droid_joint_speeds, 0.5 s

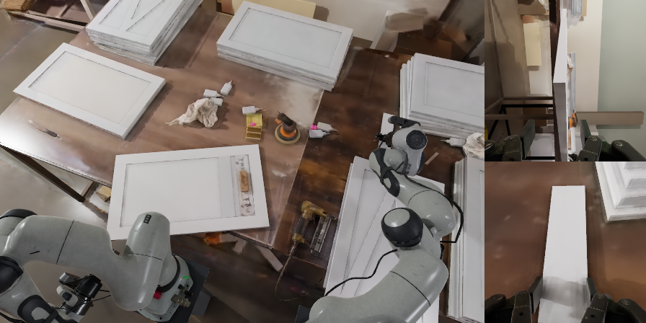R joints -28 81 39 -52 -53 154 10, 898 -380 17, 56 2 -83, 3 -100 0, 53. L joints 104 61 26 -122 -55 72 103, -3 542 7, 100 -10 0, 0 0 100, 56. Camera -43 -15 1203, 44 17 -88, 36 -93 0

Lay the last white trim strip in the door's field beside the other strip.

[-0.09, -0.48, -0.10, -0.70, -0.13, 0.19, 0.39, 0.62, 0.00, 0.00, 0.00, 0.00, 0.00, 0.00, 0.00, 0.38]
